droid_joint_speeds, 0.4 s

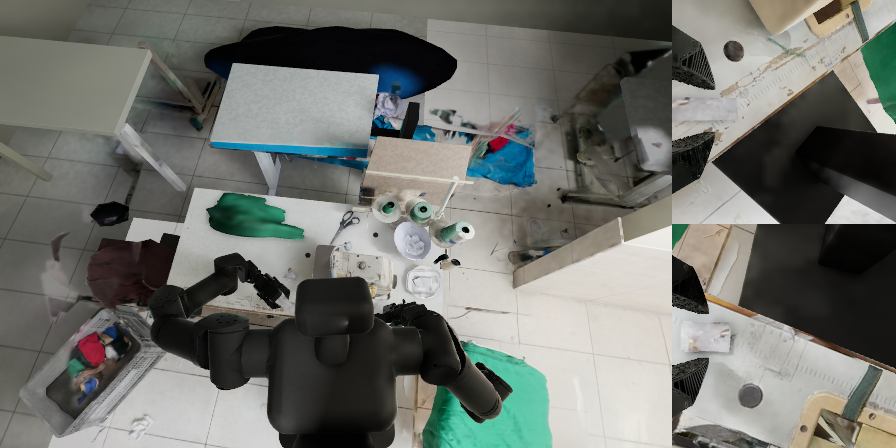R joints 34 -37 23 -114 60 17 59, 108 -223 18, -3 13 -99, 97 23 0, 42. L joints -28 57 -74 -86 -18 -23 -54, 186 212 42, -35 -36 -87, -72 69 0, 41. Camera 16 -14 1451, 34 0 -94, -2 -100 -1

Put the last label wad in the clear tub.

[-0.03, 0.02, 0.02, 0.05, 0.00, -0.01, -0.01, 0.80, 0.00, 0.00, 0.00, 0.00, 0.00, 0.00, 0.00, 0.58]
